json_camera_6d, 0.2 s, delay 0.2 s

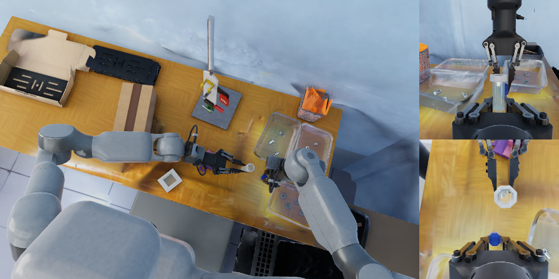R 201 141 1232, -20 24 95, 18 -94 27, 21. L 126 106 1214, 92 26 31, -17 95 -27, 22. Camera 1282, 0 -28 -96
{"right": {"position": [0.201, 0.141, 1.232], "rotation": [-0.962, -0.231, -0.146, 0.185, -0.944, 0.274], "gripper": 0.021}, "left": {"position": [0.126, 0.106, 1.214], "rotation": [0.358, -0.195, -0.913, -0.174, 0.947, -0.270], "gripper": 0.022}}

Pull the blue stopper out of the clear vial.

{"right": {"position": [0.200, 0.150, 1.258], "rotation": [-0.962, -0.227, -0.149, 0.179, -0.943, 0.281], "gripper": 0.000}, "left": {"position": [0.126, 0.106, 1.214], "rotation": [0.358, -0.195, -0.913, -0.173, 0.947, -0.270], "gripper": 0.000}}
